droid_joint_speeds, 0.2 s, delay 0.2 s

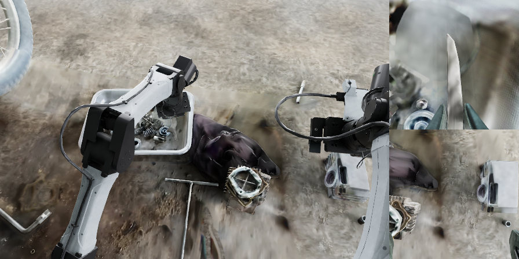R joints -13 78 98 -85 -6 -11, 272 -299 304, 44 0 -90, -1 -100 -1, 98. L joints -20 139 124 -62 -11 -39, 504 98 56, 27 9 -96, 35 -94 1, 17. Camera -100 -39 830, 58 6 -81, 11 -99 0

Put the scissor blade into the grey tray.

[0.00, 0.00, 0.00, 0.00, 0.00, 0.00, 0.00, 0.00, 0.03, -0.04, 0.07, 0.00, 0.00, 0.91]
